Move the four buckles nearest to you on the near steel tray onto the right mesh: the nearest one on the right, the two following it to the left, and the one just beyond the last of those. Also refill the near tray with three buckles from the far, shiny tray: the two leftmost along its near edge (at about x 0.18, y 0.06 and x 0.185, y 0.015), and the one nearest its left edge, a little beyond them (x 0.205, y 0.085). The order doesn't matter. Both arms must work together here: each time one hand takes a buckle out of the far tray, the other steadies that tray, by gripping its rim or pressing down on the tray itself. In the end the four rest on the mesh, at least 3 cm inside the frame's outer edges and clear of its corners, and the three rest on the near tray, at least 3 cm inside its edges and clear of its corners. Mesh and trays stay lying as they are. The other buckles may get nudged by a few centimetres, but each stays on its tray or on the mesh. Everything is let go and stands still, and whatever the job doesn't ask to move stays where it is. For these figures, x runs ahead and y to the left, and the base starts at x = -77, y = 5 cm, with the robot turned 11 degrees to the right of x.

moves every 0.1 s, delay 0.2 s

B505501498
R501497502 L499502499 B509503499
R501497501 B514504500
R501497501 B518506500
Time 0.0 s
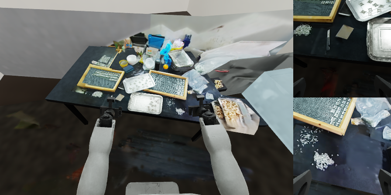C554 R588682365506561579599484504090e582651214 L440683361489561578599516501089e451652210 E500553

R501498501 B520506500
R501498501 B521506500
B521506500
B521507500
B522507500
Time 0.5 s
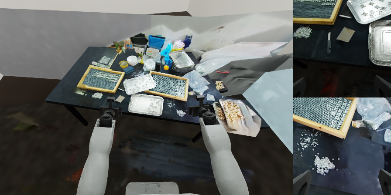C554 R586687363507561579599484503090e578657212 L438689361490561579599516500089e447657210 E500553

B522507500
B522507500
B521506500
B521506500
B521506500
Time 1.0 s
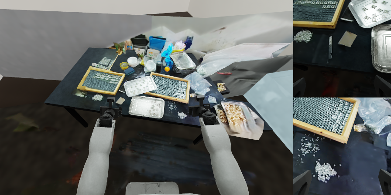C554 R585688362507561579599484503090e579658210 L438689359490561579599516501089e448658207 E500553

B521507500
B521507500
B521507500
B521507500
B522506500
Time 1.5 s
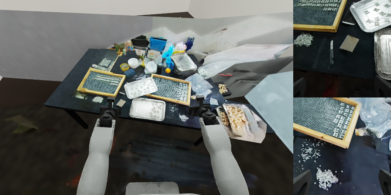C554 R587681361507561579599484503090e579651210 L439683359490561579599516500089e449651208 E500553

B522506500
B522506500
B521506500
B521507500
B521507500
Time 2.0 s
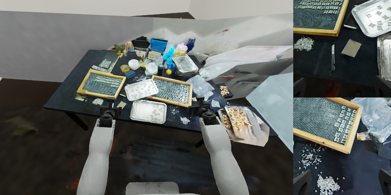C555 R586684360507561579599484504090e579654209 L438686357490561579599516501089e449654206 E500553

B521507500
B521507500
B521506500
B521506500
B521506500
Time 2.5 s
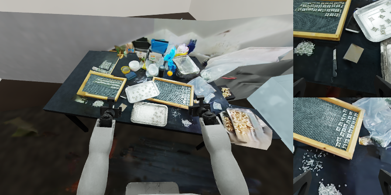C553 R590678368507561579599484504090e584648217 L442680365489561578599516501089e453648214 E500553

B522507500
B522507500
B522507500
B522507500
B521506500
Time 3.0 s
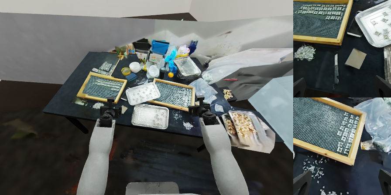C554 R588686365507561579599484503090e581656213 L440688362490561579599516501089e451656211 E500553

B521506500
B521506500
B521507500
B521507500
B521507500
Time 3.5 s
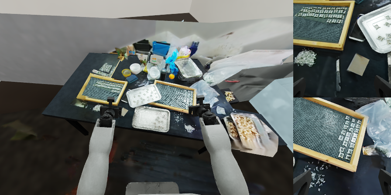C554 R589682364507561579599484504090e583651213 L441683362490561579599516501089e452652210 E500553

B521507500
B521506500
B521506500
B522506500
B522506500
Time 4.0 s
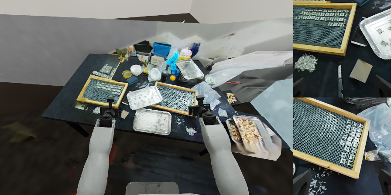C553 R593677367508561579599484502090e585647216 L445679366491561579599516499089e454647214 E500553

B522507500
B521507500
B521507500
B521507500
B521506500
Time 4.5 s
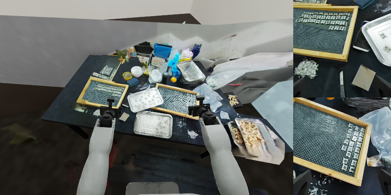C554 R586679361507561579599484504090e579649210 L438681358489561579599516501089e449649207 E500553

B521506500
B521506500
B521507500
B521507500
B522507500
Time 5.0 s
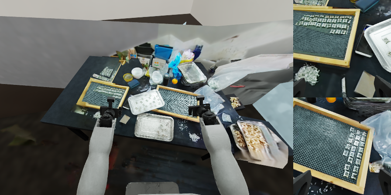C553 R589681367507561579599484504090e582651216 L441683365490561579599516501089e452651213 E500553

B522507500
B522506500
B521506500
B521506500
B521507500
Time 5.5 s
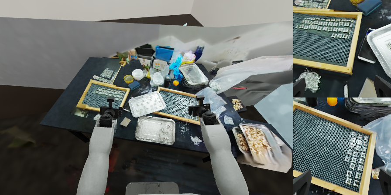C553 R587680366508561579599484503090e579650215 L439682365490561579599516500089e448650213 E500553

B521507500
B521507500
B521507500
B521506500
B522506500
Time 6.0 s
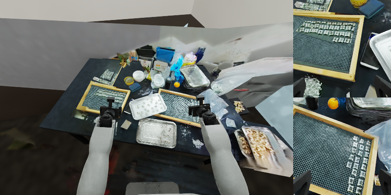C554 R589681362507561579599484504090e582650210 L441682359490561579599516501089e452650207 E500553

B522506500
B522507500
B521507500
B521507500
B521506500
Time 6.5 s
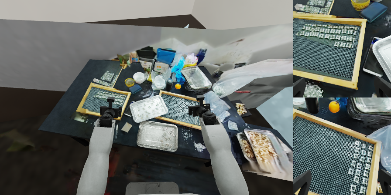C554 R590681367505561579599484505090e586651216 L443683362488561578599516502089e455651211 E500553

B521506500
B521506500
B521507500
B521507500
B522507500
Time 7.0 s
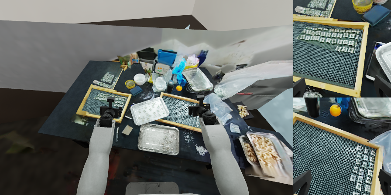C554 R589684363506561579599484504090e583653212 L441685360489561578599516501089e452654209 E500553

B517505500
B512503500
B508502500
hold
hold
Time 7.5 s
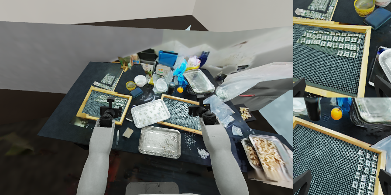C554 R588684364507561579599484504090e582654212 L441686361489561579599516501089e452654209 E500553

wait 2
R496502494 L505501499
R492505488499500501500 L510503498499500500500
R482511474497500502500 L520507495498500499500
R474516464495499503500 L531510493496500498500
R464521451493499504500 L544515489494500496500
R461524444492499505500 L550516488493500496500
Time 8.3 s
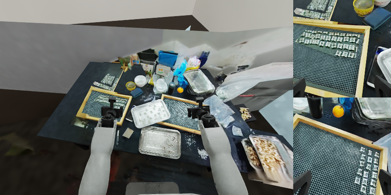C554 R585685358506562578599486504090e580654207 L444687360489562578599515501089e454654209 E500553

R459525440491499506500 L555518487491500495500
R459526439490498506500 L557520487490500495500
R461524440490499506500 L557519488491500495500
R462523441490499506500 L558518488491501495500e527498503
R461523441490499506500 L554515489491500495500e522497504
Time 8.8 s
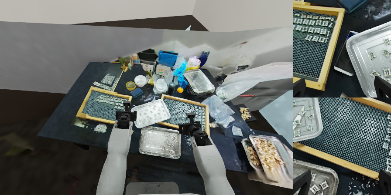C554 R567696332498573568599494508090e572651186 L469696354494573568600508500089e468654208 E500553

R460524440490499506500 L550514491492500496500
R464522445491500505500 L538511493494500497500
R479513467495500503500e498491478 L523506496497500498500e503499504
R481510471496500502500e503492481 L521505496497500499500e498500503
R485508475497499501500 L513505498
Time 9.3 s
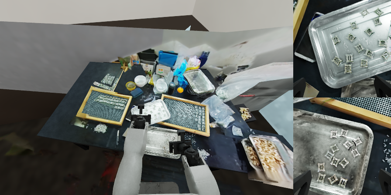C554 R549707305491582556599505510090e564645168 L493703349500581559600501499089e480653210 E500553

R486509473497499501500 L512506498498500500500
R487509477497499502500 L514503498
R490506485 L512502498e491501504
R493503491e508498495 L508501499e485502505
R495502494e511499497 L503501501
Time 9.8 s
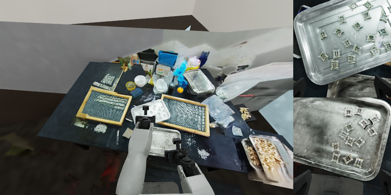C554 R542710293488585552599507511090e564642160 L500706348501583556600500499089e480653210 E500553

R498501496 L493501503
R504500500 L497499502
R502500500 L499498501
L500498501
hold
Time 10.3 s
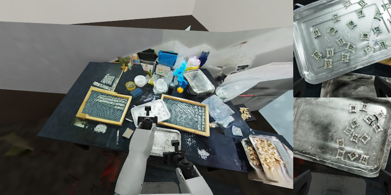C554 R540711291487585552599508511090e566642159 L503707347502583556600499498089e477653211 E500553

R500505503500500500460
R499509506500500500460
R497519513497501500463
R495524520495502500483
R494523522495503500500e497514532
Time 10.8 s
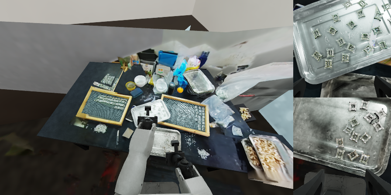C554 R540714292488585551599508511047e566642161 L503706347502583556600500498089e477653211 E500553

R491519519496502500500e501512528
R494516513
R497514508
R497510506
R497509505e509503509
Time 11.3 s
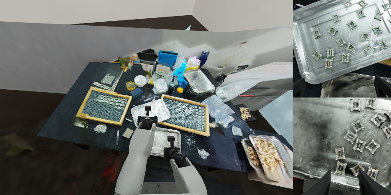C554 R537724299490588546599508507036e565647172 L503706347502583556600500498089e477653211 E500553

R497508505e511503509
R498507506
R501507505
R499506505
R498505504e508502507
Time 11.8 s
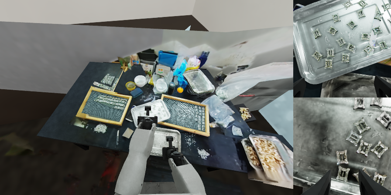C554 R536729300490589545599508508036e567649175 L503706347502583556600500498089e477653211 E500553

R498504504e510502507
R500502504
R501501503
hold
hold
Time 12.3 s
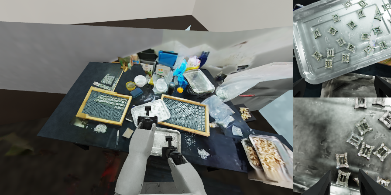C554 R536731301490589545599508508036e569649178 L503706347502583556600500498089e477653211 E500553

hold
R499502503
R498504504
R498505503
R498505504
R497505504e507502507
R497503503e508502507
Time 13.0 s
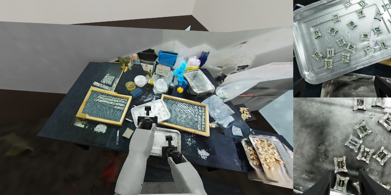C554 R536732303490589545599507507036e569650179 L503706347502583556600500498089e477653211 E500553

R498503504
R502505504
R501505503
R500503503
R499503503
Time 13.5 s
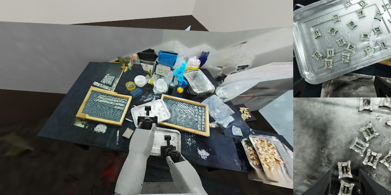C554 R534735304490589545599508508036e571651182 L503706347502583556600500498089e477653211 E500553

R498503503e506501505
R498503502e507501505
R500502501
R502503500
R501504499
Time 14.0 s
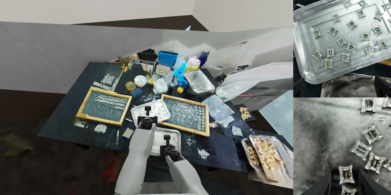C554 R534736305490588545599508507036e572651184 L503706347502583556600500498089e477653211 E500553

R500504500
R500500500
R500500500
hold
hold
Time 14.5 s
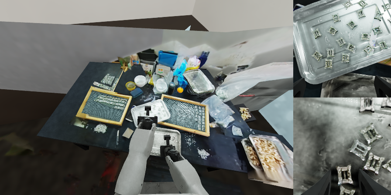C554 R534737305490589545599507507036e572651184 L503706347502583556600500498089e477653211 E500553

R499501500
R500502500
R500502500
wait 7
R500502500500500500474
R500502500500500500474
R501502499500500500486
R502502499500500499492
R502502499500500499492
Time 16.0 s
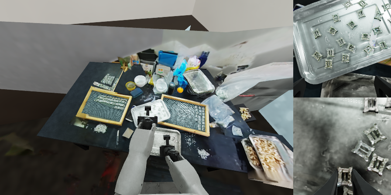C554 R533737305489588546599509508019e572651184 L503706347502583556600500498089e477653211 E500553

R502502499500500499492
R502502499
R502502499
R503494499
R503486499
R506470503
R508456507
R524462525
R538475541
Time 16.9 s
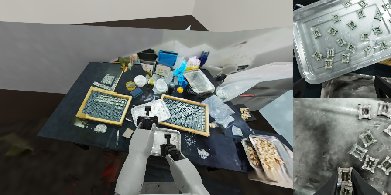C554 R534730307490588545599507508019e574651185 L503706347502583556600500498089e477653211 E500553

R551489553e536506546
R554492559e541504553
R555495559
R552497556
R551497556
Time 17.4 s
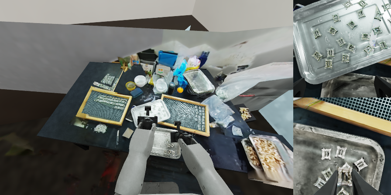C554 R553722327490588546599508507019e585652199 L503706347502583556600500498089e477653211 E500553

R549496556
R551496556e535486555
R552495556e535483556
R548503550
R542512544
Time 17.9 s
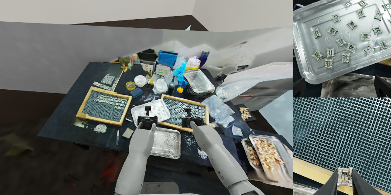C554 R575723352489589545599508507019e597650223 L503706347502583556600500498089e477653211 E500553

R523520525
R506523510
R496521499
R494517498e499498507
R496509500e502497505
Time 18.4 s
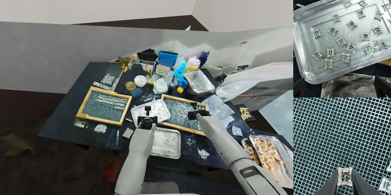C554 R590730367491588546600507507019e603644241 L502706347502583556600500498089e477653211 E500553

R499504502
R504500504
R502501502
hold
hold
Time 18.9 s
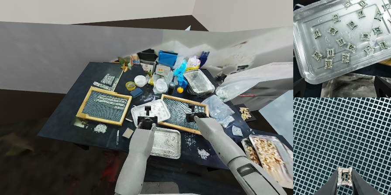C554 R588735366490588545599507507019e602644242 L502706347502583556600500498089e477653211 E500553

R498499500
R499498501
R499499500
hold
R499499500500500501519
R499500500500500501519
R499499499500500500514
R500498499
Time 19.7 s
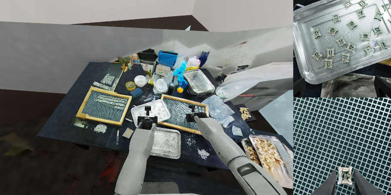C554 R588736366490588545599507507030e602644242 L502706347502583556600500498089e477653211 E500553

R499491500
R501486500
R499474495499498500500
R497466489499495500500e526495483
R486472470500491500500e532496469
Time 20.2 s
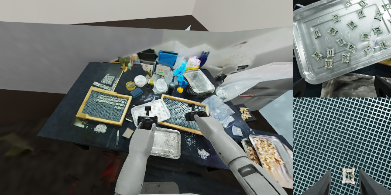C554 R587731367490588546599508508037e604644240 L502706347502583556600500498089e477653211 E500553

R481482453500489499500
R473498437498487500500
R466507432497485500500
R466507434498484500500
R470502439500484500500e532485469
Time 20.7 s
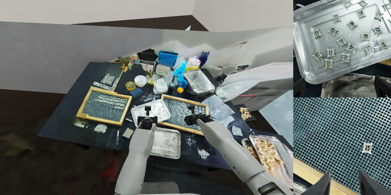C554 R578720350482588544597508525037e616642226 L502706347502583556600500498089e477653211 E500553

R472500441500485500500e533483474
R475500442499485499500
R474498445500486499500
R470499442500486500500
R470501443499488501500
